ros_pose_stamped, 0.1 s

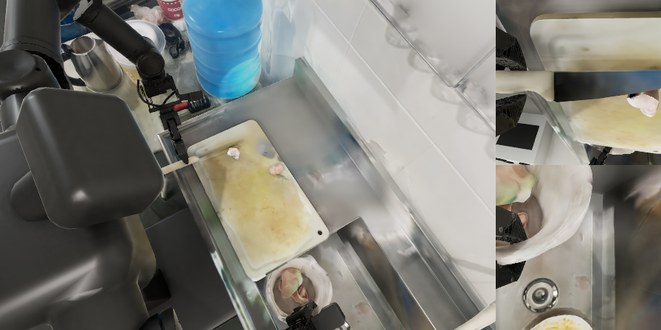R 326 -362 59, 49 -1 -87, -1 -100 0, 9. L 175 228 166, -11 -82 -57, 5 -58 82, 32. Camera 172 -211 1080, 18 33 -93, 88 -48 0
right_pose: {position: {x: 0.3259, y: -0.3622, z: 0.0592}, orientation: {x: 0.967, y: -0.005, z: 0.254, w: 0.003}}
right_gripper: {position: 0.0090}
left_pose: {position: {x: 0.1748, y: 0.2280, z: 0.1663}, orientation: {x: 0.886, y: -0.001, z: -0.061, w: 0.460}}
left_gripper: {position: 0.0319}

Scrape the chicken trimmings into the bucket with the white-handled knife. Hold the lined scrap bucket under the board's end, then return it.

right_pose: {position: {x: 0.3339, y: -0.3641, z: 0.0604}, orientation: {x: 0.966, y: -0.007, z: 0.258, w: 0.005}}
right_gripper: {position: 0.0000}
left_pose: {position: {x: 0.1709, y: 0.1967, z: 0.1650}, orientation: {x: 0.885, y: -0.006, z: -0.070, w: 0.461}}
left_gripper: {position: 0.0000}
